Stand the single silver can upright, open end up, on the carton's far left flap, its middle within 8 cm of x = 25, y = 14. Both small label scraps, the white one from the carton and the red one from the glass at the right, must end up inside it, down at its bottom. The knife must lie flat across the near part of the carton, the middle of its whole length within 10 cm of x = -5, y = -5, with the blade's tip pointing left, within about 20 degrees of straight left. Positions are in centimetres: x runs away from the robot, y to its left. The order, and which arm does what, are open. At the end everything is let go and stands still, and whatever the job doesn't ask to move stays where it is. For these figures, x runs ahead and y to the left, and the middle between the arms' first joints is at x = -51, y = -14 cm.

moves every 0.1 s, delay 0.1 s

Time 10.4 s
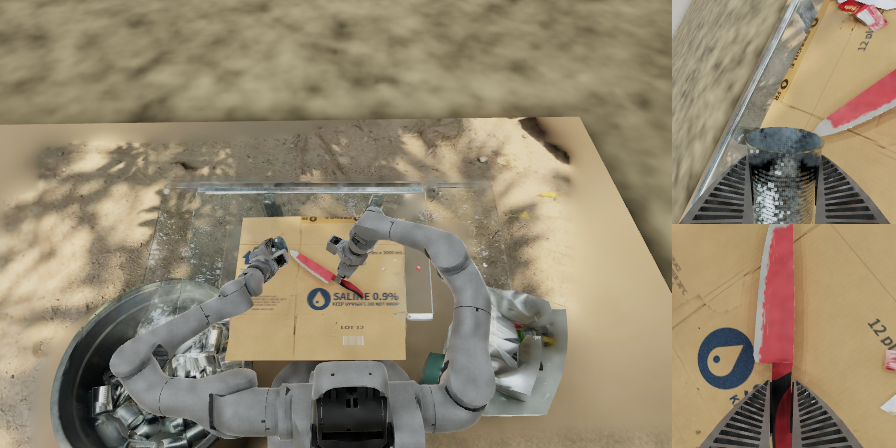C557 R501835400479598498553513584021e572718355 L443812421510565575546564438071e381724303

R493499490500482500490 L494502490510498492490
R493497493501482501490 L494501491510498492490e496499479
R493497492500481501490 L493501492511497492490e497504482
R493497492500481501490 L494510486509497492490
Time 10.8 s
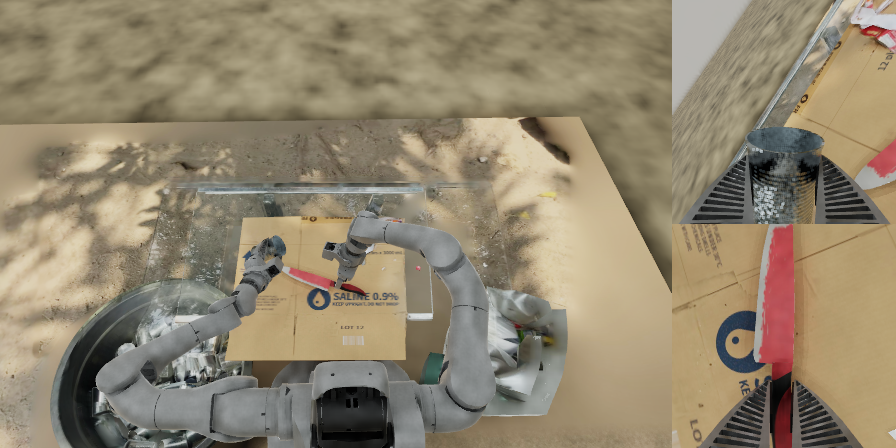C557 R500835395481598491526514596021e570716356 L441809420514548587557568453071e378722294

R493498493500481501490 L495505489510498492490
R494500493501481500490 L495499494511498493490
R494505497501488500490 L496501494508499494490
R495508499500495501490e497510499 L498501496505499496490e501513490
